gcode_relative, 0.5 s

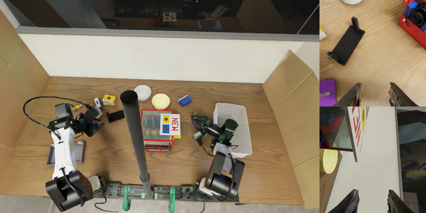R 330 -208 211, 56 83 -5, -4 9 100, 31. L 282 261 217, 52 -46 -72, -64 -77 3, 29. Camera -112 -36 1008, 54 0 -84, 3 -100 2

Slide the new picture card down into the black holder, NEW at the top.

T1 G91 G1 X4.1 Y12.6 Z-22.9 A1.0 B-1.8 C0.5 S30.4
T2 G91 G1 X0.0 Y0.0 Z0.0 A0.0 B0.0 C0.0 S29.5
